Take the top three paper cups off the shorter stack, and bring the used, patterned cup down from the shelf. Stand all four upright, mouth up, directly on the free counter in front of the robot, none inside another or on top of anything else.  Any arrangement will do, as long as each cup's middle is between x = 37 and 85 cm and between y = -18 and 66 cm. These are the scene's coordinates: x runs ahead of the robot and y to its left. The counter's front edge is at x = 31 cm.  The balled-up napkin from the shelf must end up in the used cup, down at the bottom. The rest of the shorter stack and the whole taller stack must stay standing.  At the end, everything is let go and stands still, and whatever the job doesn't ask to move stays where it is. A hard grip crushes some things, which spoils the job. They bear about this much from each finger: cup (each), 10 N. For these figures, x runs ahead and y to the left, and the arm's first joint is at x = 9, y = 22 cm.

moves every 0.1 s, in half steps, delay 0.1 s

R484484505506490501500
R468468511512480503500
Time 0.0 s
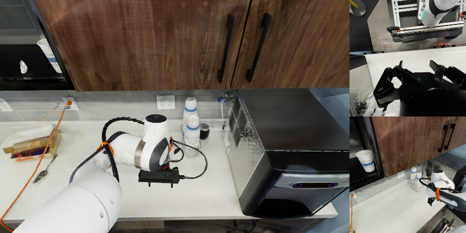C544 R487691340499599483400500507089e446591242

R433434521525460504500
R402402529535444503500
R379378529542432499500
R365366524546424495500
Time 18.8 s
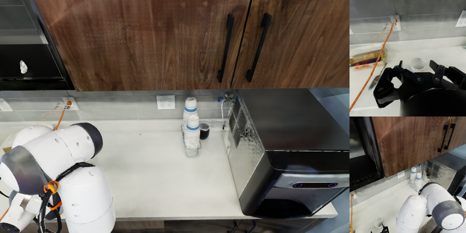C544 R359706384502534594600505496090e431593307

R528376494508496487500
R520360487504498489466
R515338486503498490466
R510312490500498493470
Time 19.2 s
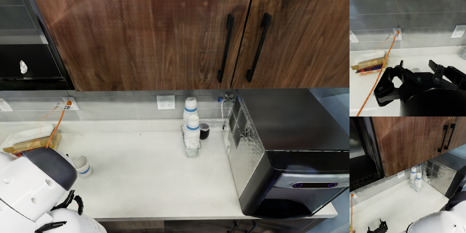C544 R361688385503534594600502496075e432586275

R499286488501498494481
R489280486500496497491
R485286484498494497500
R484298485495494496500
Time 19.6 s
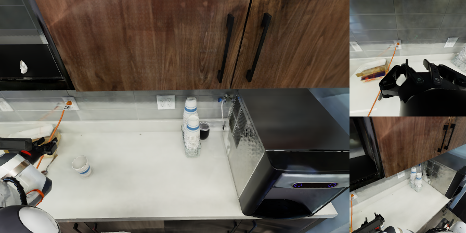C544 R361660385505533594600501495056e435588253

R482308489492494496500
R480314493490494497500
R482318496491494494500
R482318499491496494500
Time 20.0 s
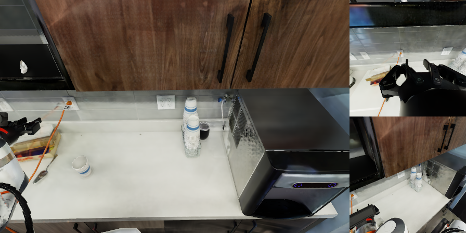C544 R359628384503534594600502496056e444590245

R479320498489496496500
R475320506488496494500
R469322516486496495500
R460358560485494494500
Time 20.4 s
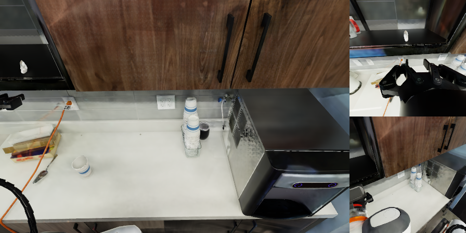C544 R359595383504535593600502495056e447589249

R450394600484494495500
R452448612484494495500
R455484609485494496500
R462500576488494497500
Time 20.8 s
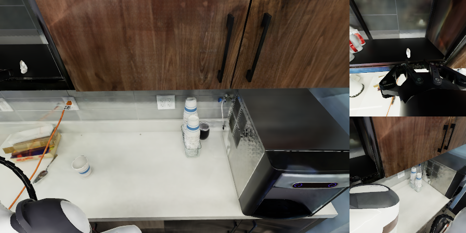C544 R356582395504540592600501495056e444586260

R471498542492494496500
R481492514496496495500
R488488501499496496500
R489488496499496496500
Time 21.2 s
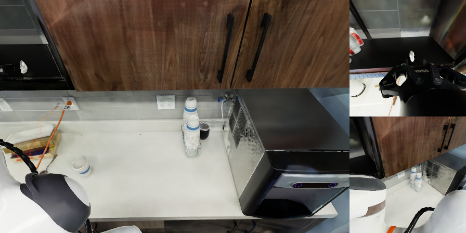C544 R354583401503542591600502496056e441584267

R489492496498496494500
R490496497
R493500500
R495502504
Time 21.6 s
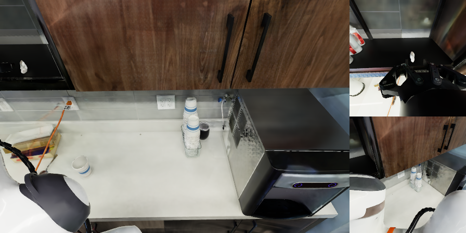C544 R353582400503542591600499497056e441584267

R498504504
R500504503
hold
hold
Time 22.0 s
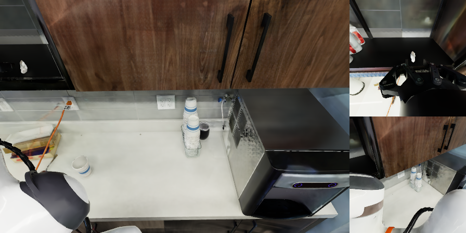C544 R352582401502543590600499498056e441584268

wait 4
R504510515503496500500
R504520532503490500500
R504536555503486500500
R504550572500482500500
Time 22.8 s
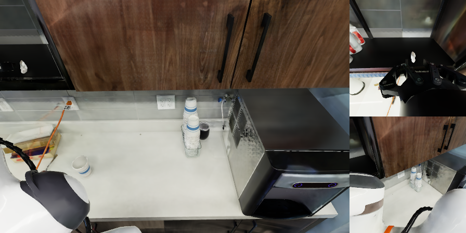C544 R352583403501543590600499499056e441584269

R501552574500486500500
R496548568501488502500
R491538554501492502500
R489528546503494500500
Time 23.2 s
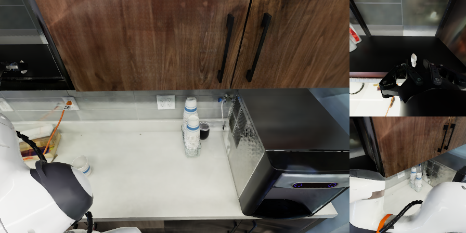C544 R354590414496544590600500504056e440584274

R490514530504494499460
R490502517506496501460
R491496512506496501460
R493494508506496501460
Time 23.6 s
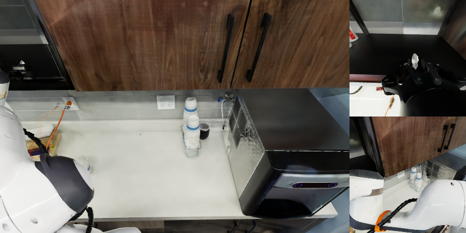C544 R353593417496545589600499505031e439584277

R492494506506496501470
R492496506507496502480
R494500505504498502484
R495504504501498502484
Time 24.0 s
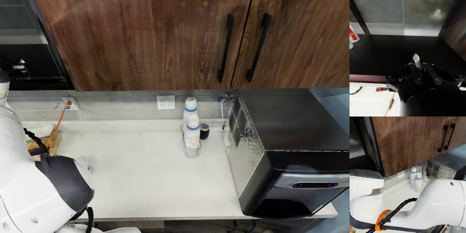C544 R353591418495543590600499507016e439584277

R496486495501500502485
R499464488
R501458439
R508460394
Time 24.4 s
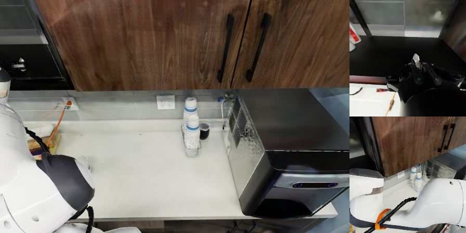C544 R352589418493541591600500508016e440584275

R516474352
R527490327496504498490
R537504347495504496490
R542514376495506494490
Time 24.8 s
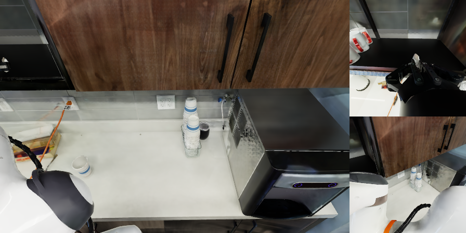C544 R349583402491540591600502509016e443584267

R539522423494506495490
R533526458494504495490
R526526478494504495490
R519524486492504496490
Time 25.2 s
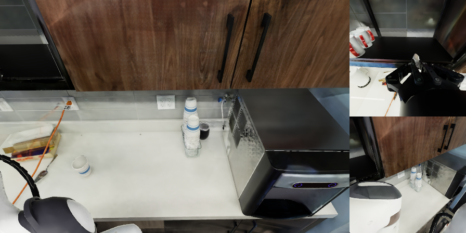C544 R352582391492540591600501508016e447586258

R518520487493502498490
R515518486493502498490
R515512486
R510508487
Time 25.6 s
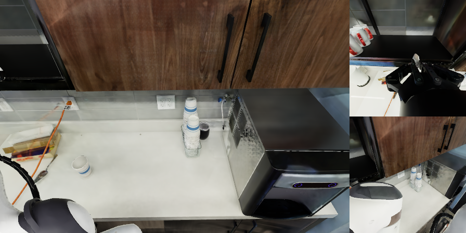C544 R353584390493542591600501507016e447586257

R507502490
R504502495
hold
hold
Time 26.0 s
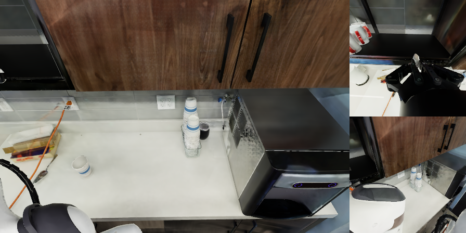C544 R355585388494543590600500507016e448586255

R498500504
R497498502
R495498504
R494498502
R495498504
R495498504
R495498504
R497522500496502501490
R499546498490502500490
R502600493479506498490
R509642488470510497490
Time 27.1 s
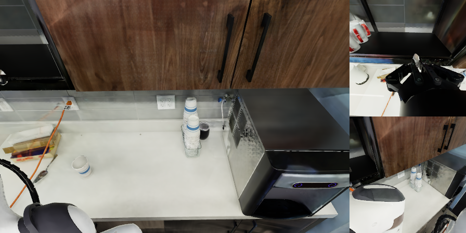C544 R355589389494545589600500506016e448586256

R512676483463512498490
R516690481460514500490
R517696480460516503490
R519696478458516504490
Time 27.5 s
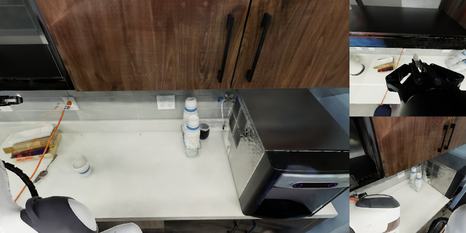C544 R356618386500564577600498502016e447586259

R520694480459518506490
R520694480459518506490
R518694484459518506490
R517692490458518507490
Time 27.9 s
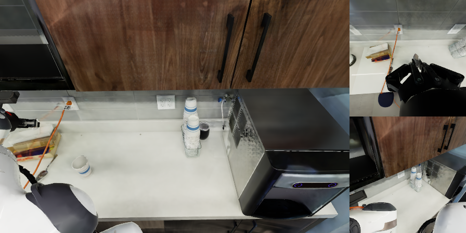C544 R359648383505580560600497495016e445585265

R514692502456516508490
R511690514456516511490
R511690534454516512490
R510688550451514512490
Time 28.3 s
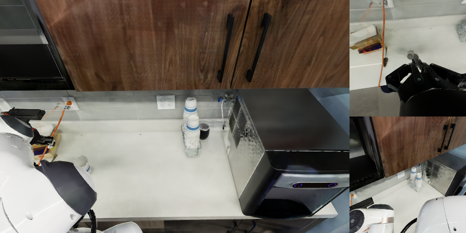C544 R362673382507591541599497489016e442584276

R511682572450510513490
R510674590448510514490
R505664594454508512490
R501660592461508512490
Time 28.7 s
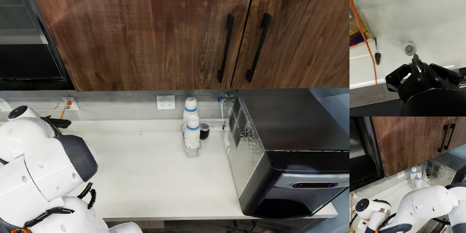C544 R367705390504599510598498482016e434588299

R492630569476504508490
R485598546488502507490
R483550530496502505490
R484514522
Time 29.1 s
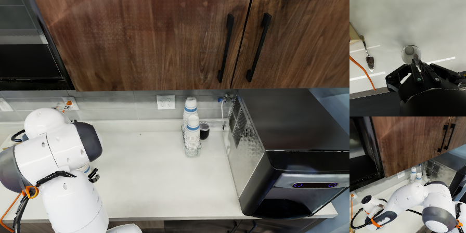C544 R368724396502600498598497481016e429596315

R490490520504502505490
R493484518504500505490
R494486515
R496488511
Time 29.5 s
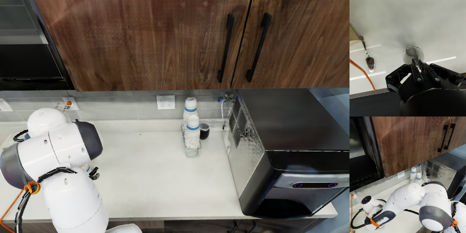C544 R367725397502600498598498481016e429597317

R497490510
R499494506
R502496503
hold
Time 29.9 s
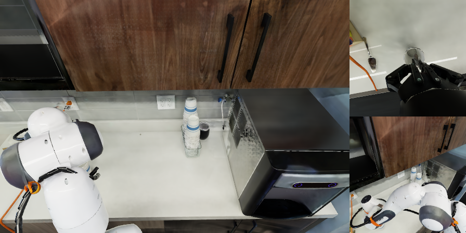C544 R366724398501600499598499481016e429597318

hold
hold
hold
hold
